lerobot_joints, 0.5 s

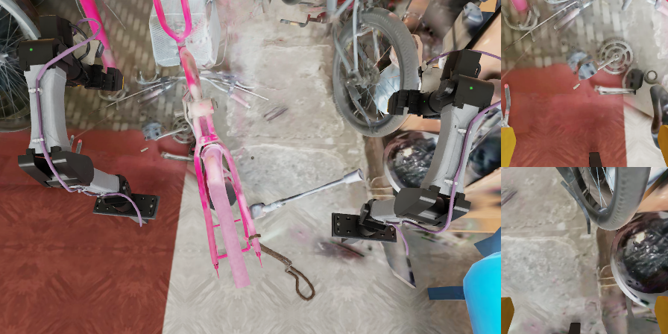R joints -12 77 98 -84 -6 -11, 271 -441 501, 46 0 -89, 1 -100 0, 93. L joints 12 78 97 -84 7 11, 274 442 492, 44 -2 -90, -1 -100 2, 93. Camera -264 -29 1221, 40 2 -92, 9 -100 2
{"right_j1.pos": -12.0, "right_j2.pos": 76.9, "right_j3.pos": 98.2, "right_j4.pos": -84.2, "right_j5.pos": -5.7, "right_j6.pos": -11.1, "right_grip.pos": 100, "left_j1.pos": 12.3, "left_j2.pos": 78.1, "left_j3.pos": 97.4, "left_j4.pos": -84.3, "left_j5.pos": 6.5, "left_j6.pos": 11.3, "left_grip.pos": 100}

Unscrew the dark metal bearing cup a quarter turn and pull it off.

{"right_j1.pos": -5.6, "right_j2.pos": 70.9, "right_j3.pos": 93.4, "right_j4.pos": -80.8, "right_j5.pos": -18.0, "right_j6.pos": -14.3, "right_grip.pos": 94, "left_j1.pos": 10.4, "left_j2.pos": 72.0, "left_j3.pos": 100.1, "left_j4.pos": -85.4, "left_j5.pos": 14.3, "left_j6.pos": 14.3, "left_grip.pos": 93}
